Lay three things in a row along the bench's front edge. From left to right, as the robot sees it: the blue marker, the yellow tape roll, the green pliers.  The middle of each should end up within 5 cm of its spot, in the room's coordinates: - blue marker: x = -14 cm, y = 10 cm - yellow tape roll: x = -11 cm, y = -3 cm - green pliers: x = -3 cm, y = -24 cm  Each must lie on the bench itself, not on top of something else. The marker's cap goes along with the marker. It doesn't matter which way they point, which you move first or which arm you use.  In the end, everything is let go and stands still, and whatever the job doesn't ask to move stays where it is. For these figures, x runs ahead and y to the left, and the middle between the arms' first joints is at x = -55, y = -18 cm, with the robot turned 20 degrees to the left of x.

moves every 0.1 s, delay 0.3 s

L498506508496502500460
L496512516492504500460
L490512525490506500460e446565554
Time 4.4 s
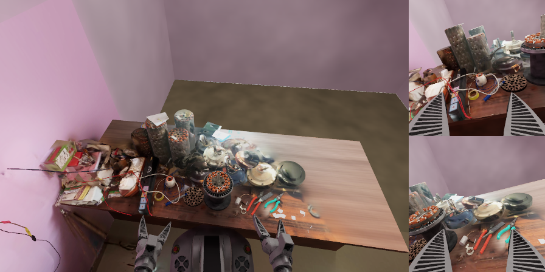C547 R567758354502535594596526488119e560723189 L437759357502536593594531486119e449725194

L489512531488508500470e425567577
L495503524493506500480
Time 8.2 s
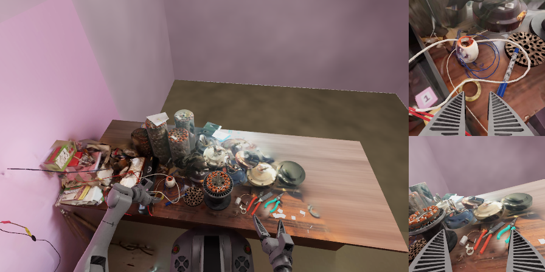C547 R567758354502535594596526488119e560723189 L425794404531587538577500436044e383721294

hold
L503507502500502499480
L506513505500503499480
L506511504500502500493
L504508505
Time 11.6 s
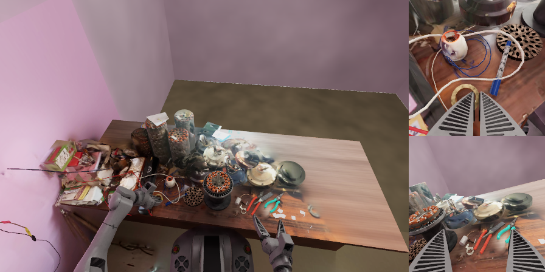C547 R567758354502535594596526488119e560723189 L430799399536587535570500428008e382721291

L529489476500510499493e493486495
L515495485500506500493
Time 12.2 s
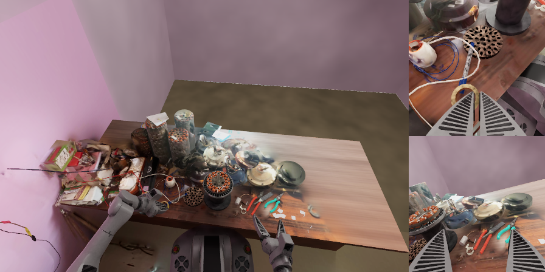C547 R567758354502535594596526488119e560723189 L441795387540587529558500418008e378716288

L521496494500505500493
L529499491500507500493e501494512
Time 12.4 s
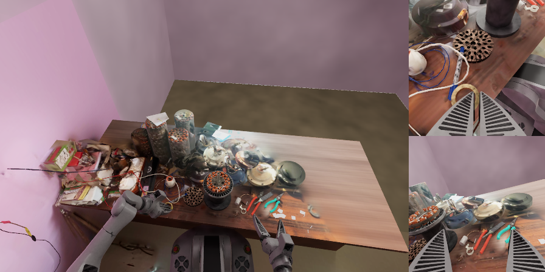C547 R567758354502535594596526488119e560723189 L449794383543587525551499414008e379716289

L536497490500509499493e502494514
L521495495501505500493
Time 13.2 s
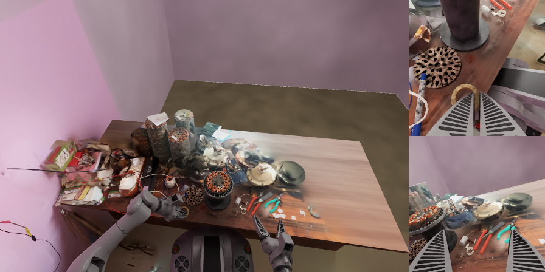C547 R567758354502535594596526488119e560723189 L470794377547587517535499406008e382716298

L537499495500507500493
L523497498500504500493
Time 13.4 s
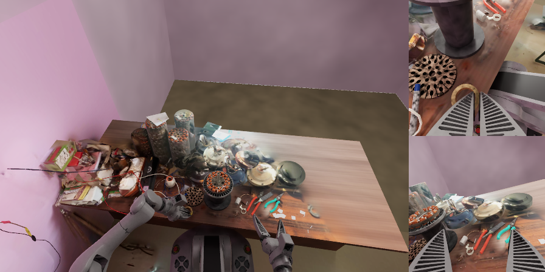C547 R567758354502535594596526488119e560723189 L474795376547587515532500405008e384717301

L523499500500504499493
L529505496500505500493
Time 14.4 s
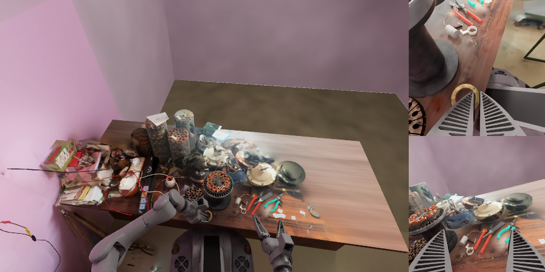C547 R567758354502535594596526488119e560723189 L500799371549587508516500401008e396721315

L506504499
L504504499
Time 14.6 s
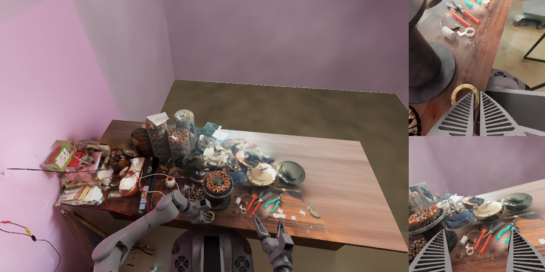C547 R567758354502535594596526488119e560723189 L502800371549587507515500401008e398722316

L503504498
L503505498
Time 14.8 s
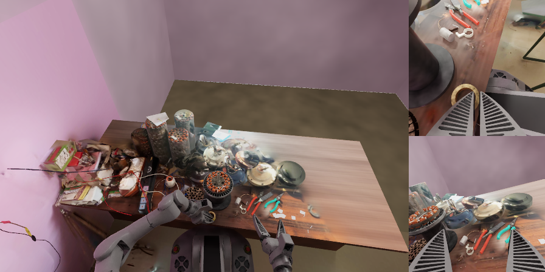C547 R567758354502535594596526488119e560723189 L503801371549587507514500401008e398722316

L503506498
L503506498e500497502
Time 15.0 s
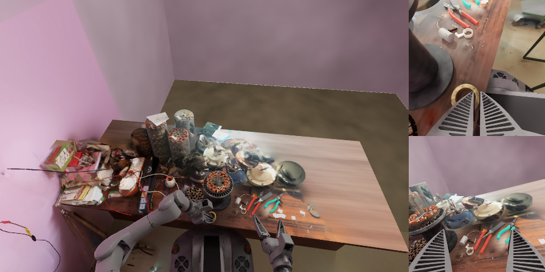C547 R567758354502535594596526488119e560723189 L504801371549587507514500401008e399722317

L502505498e500496502
hold
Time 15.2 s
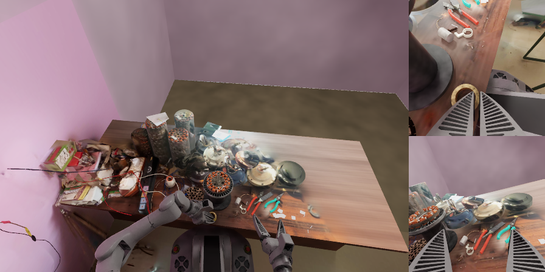C547 R567758354502535594596526488119e560723189 L504802371549587507514500401008e399723317

hold
L501501497
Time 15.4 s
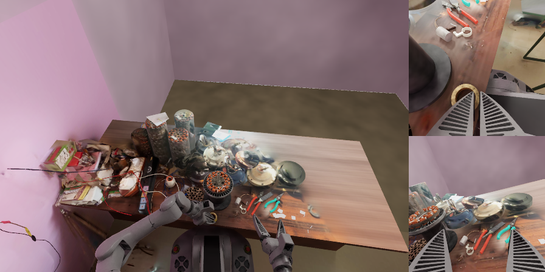C547 R567758354502535594596526488119e560723189 L505803371549587507514500401008e399722317

L501501497
hold
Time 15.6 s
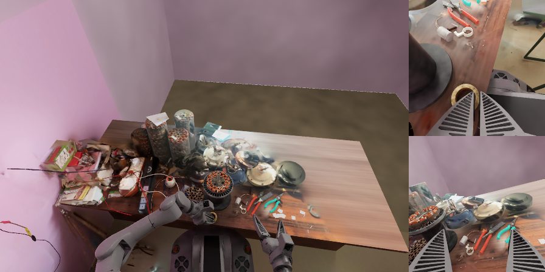C547 R567758354502535594596526488119e560723189 L505803371549587507514500401008e399722317

hold
hold
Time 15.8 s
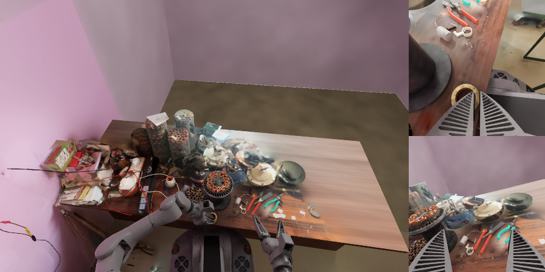C547 R567758354502535594596526488119e560723189 L505803371549587507514500401008e399722317

hold
L500500500500500500522
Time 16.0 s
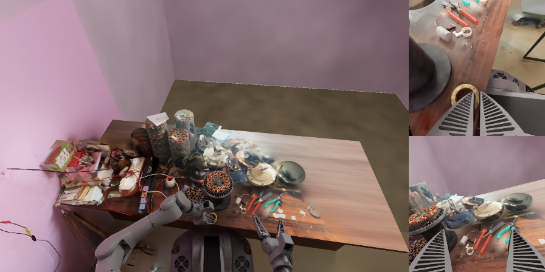C547 R567758354502535594596526488119e560723189 L505803370549587507514500401008e399722317

L500500500500500500522
L500500500500500500517
hold
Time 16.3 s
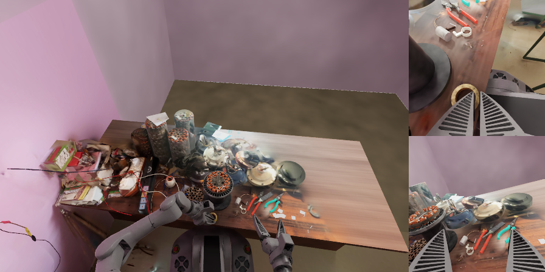C547 R567758354502535594596526488119e560723189 L505803370549587507514500401012e399722317

hold
hold
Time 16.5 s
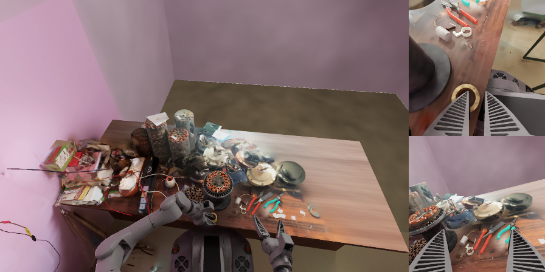C547 R567758354502535594596526488119e560723189 L505803370549587507514500401028e399722317

hold
L495490501500499501500
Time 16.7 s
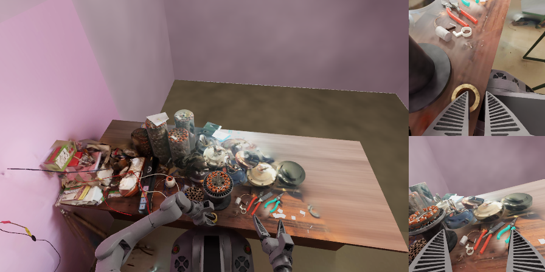C547 R567758354502535594596526488119e560723189 L505803370549587507514500401029e399722317

L491481503500499503500
L481472515498496508500
L473468525497493512500
L472471534498492512500
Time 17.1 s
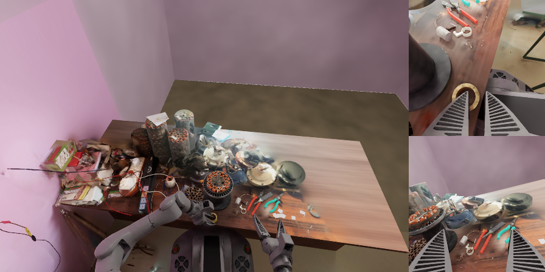C547 R567758354502535594596526488119e560723189 L504800371548588507515500401029e399719319

L474478535499492510500
L475481534499492510500
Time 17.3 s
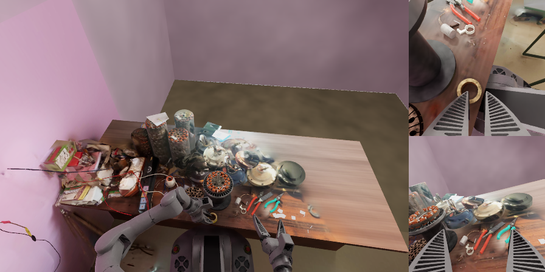C547 R567758354502535594596526488119e560723189 L498795373540592505519497402029e401713324

L469479542500492511500e518437524
L471475546501493510500
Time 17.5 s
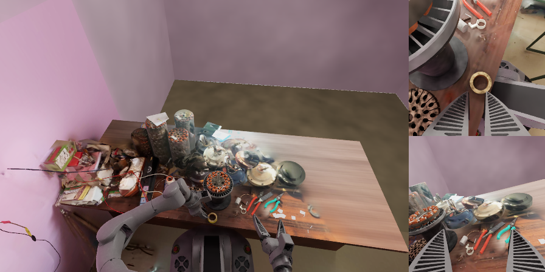C547 R567758354502535594596526488119e560723189 L495793377533594503522495403029e404703330

L477481536500494509500
L488488522500497505500
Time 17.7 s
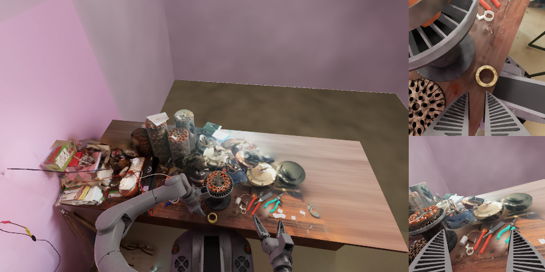C547 R567758354502535594596526488119e560723189 L487791384525597503529496404029e407691335

L487490521500497505500
L479493525499496507500
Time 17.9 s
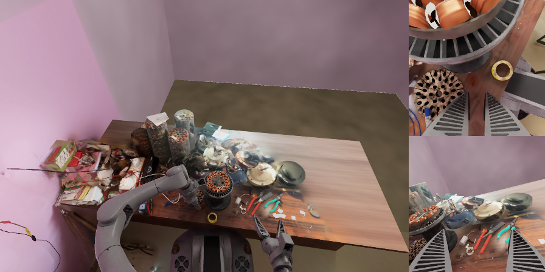C547 R567758354502535594596526488119e560723189 L483789390518598503533497406029e411684337

L477490530499495507500
L488491520500498504500e520479506
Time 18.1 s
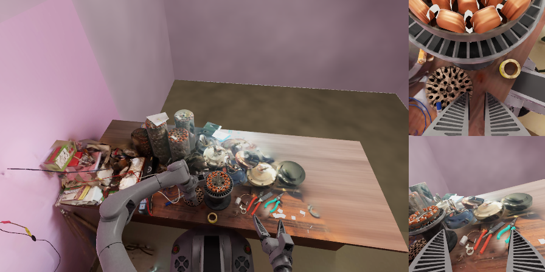C547 R567758354502535594596526488119e560723189 L480787393515599502535497406029e415680339

L490494518500499504500e520482505
L487495521500498504500
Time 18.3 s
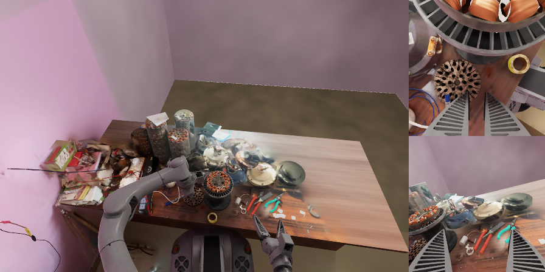C547 R567758354502535594596526488119e560723189 L474787399509600501539497408029e419676341

L487496521500498504500
L489498516500498503500
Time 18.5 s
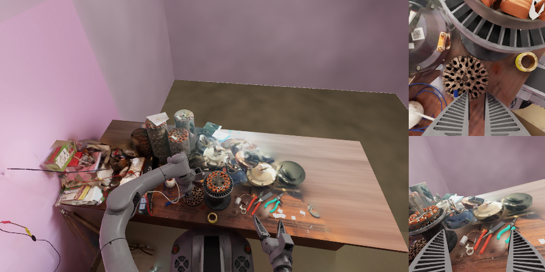C547 R567758354502535594596526488119e560723189 L472786401507600500540498408029e423673342

L492498513500499503500
L495498508e514491501
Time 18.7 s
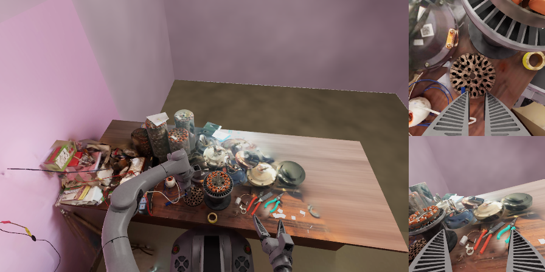C547 R567758354502535594596526488119e560723189 L469786405504600500542498409029e427672343

L498501505e511493501
L500502507
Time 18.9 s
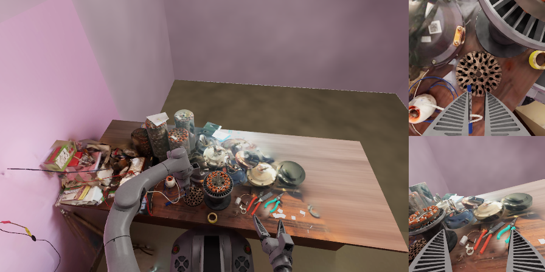C547 R567758354502535594596526488119e560723189 L467786408502600500543499410029e430671343

L499504505500500501500
L499505502
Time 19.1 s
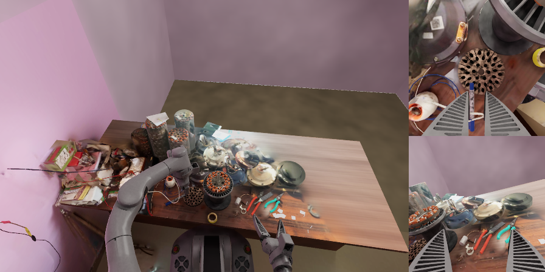C547 R567758354502535594596526488119e560723189 L466786409501600500543499410029e432670343

L500505501
L498505502
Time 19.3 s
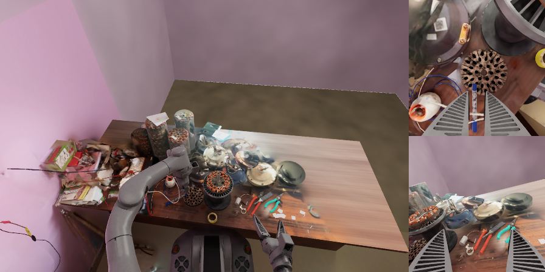C547 R567758354502535594596526488119e560723189 L466787410501600500544499410029e434670343

L498505502
L498505502500500501500e508498501
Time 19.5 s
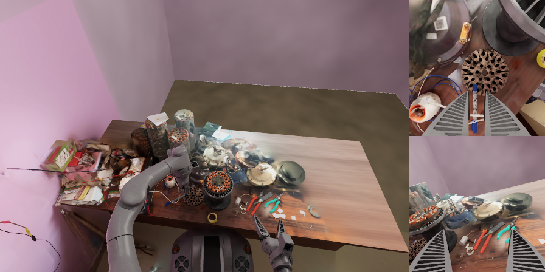C547 R567758354502535594596526488119e560723189 L466788410501600500544499410029e435670344

L499504501e508497501
L502498503
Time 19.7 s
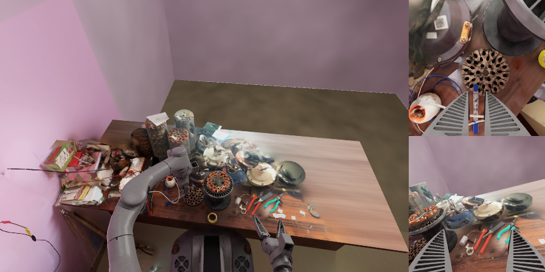C547 R567758354502535594596526488119e560723189 L465788411501600500544499410029e435670344

L502499501
hold
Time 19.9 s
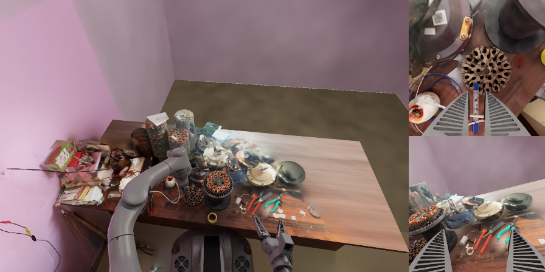C547 R567758354502535594596526488119e560723189 L464790411500600499544499410029e436670344

hold
hold
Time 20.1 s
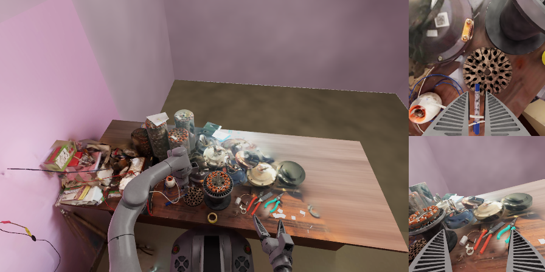C547 R567758354502535594596526488119e560723189 L465789411500600500544500410029e437670344

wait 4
L500509499
L500516499
L501515499
L502512500
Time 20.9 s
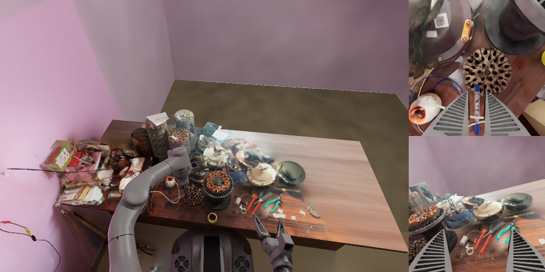C547 R567758354502535594596526488119e560723189 L465790411500600500544500410029e437671344

L502510500
L503509500
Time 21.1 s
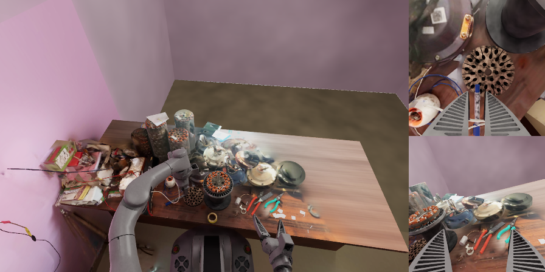C547 R567758354502535594596526488119e560723189 L464794411499600499544500410029e437673344

L503506501
L504504502
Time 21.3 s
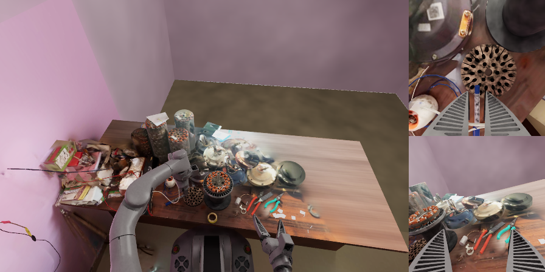C547 R567758354502535594596526488119e560723189 L464796410499600499544500410029e437674344

L504503502
L504503502
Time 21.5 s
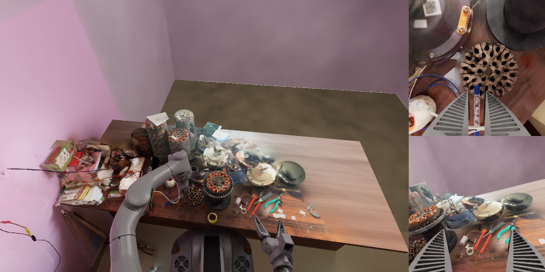C547 R567758354502535594596526488119e560723189 L464798410499600499544500410029e438675344

L504503502
L504503502
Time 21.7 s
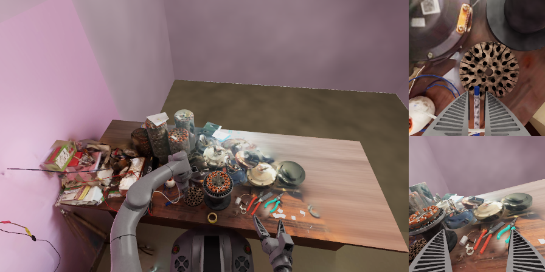C547 R567758354502535594596526488119e560723189 L464799410499600499544500410029e438676345

L504502502
L504500502e504497500
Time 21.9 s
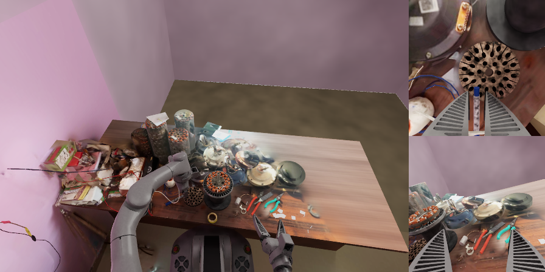C547 R567758354502535594596526488119e560723189 L464800410499600499544500410029e438676345

L504498503e504496500
L500497504
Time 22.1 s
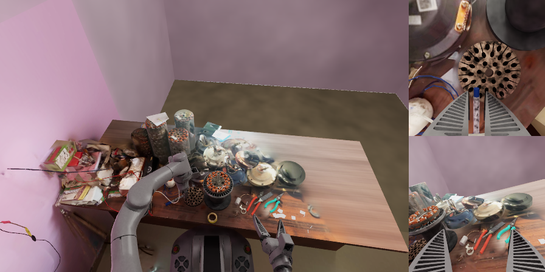C547 R567758354502535594596526488119e560723189 L464801410499600499544499410029e438677345

L500498502
hold
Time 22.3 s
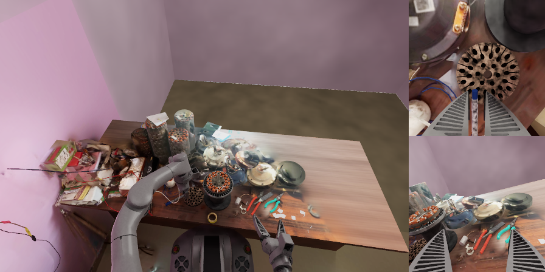C547 R567758354502535594596526488119e560723189 L465801410500600499544499410029e439676345

hold
L500499501500500500472
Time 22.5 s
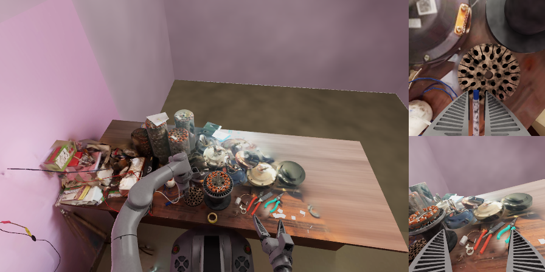C547 R567758354502535594596526488119e560723189 L465801410500600499544499410029e439676345

L500499501500500500472
L500499501500500500490
L500500500500500500490
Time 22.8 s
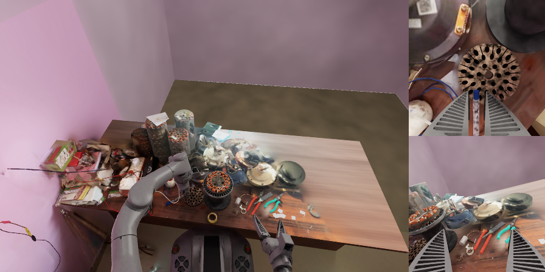C547 R567758354502535594596526488119e560723189 L465801410500600499544499410011e439676345

L500500500500500500490
L503498496500500497490
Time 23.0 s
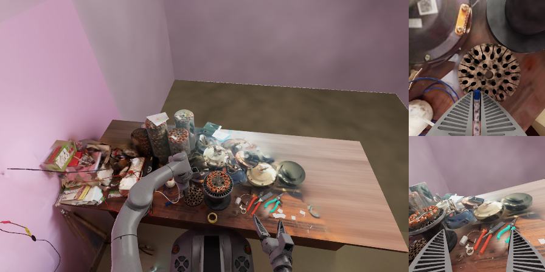C547 R567758354502535594596526488119e560723189 L465801411500600499544499410011e439676345

L507496491500501494490
L509493487500502494490
L508492484501503495490
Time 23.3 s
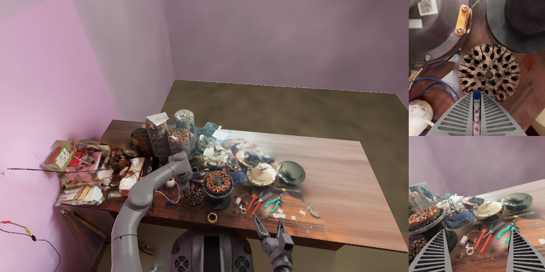C547 R567758354502535594596526488119e560723189 L465801410501600500543499410011e437676344

L507491478502506498490
L505490473503509500490
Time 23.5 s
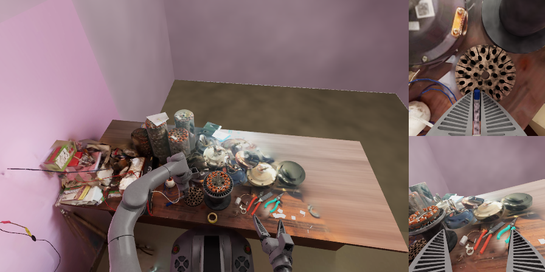C547 R567758354502535594596526488119e560723189 L466799408505600500541498409011e432674344

L508490469505513503490
L507491467506515505490
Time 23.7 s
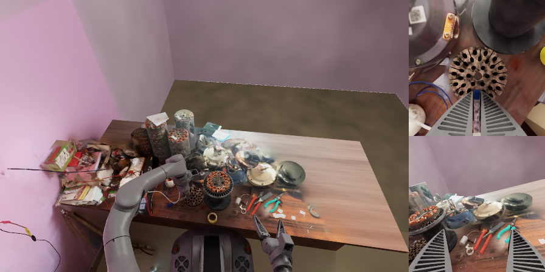C547 R567758354502535594596526488119e560723189 L468798404506600501537499407011e426673342

L510494466505516506490
L510497469505516507490e501486498
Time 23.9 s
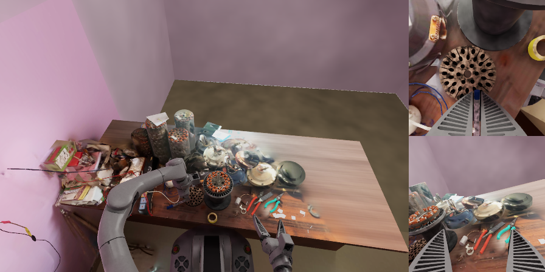C547 R567758354502535594596526488119e560723189 L469797398504600505528503404011e421671341

L513503472504516508490e512488502
L518504476504516507490
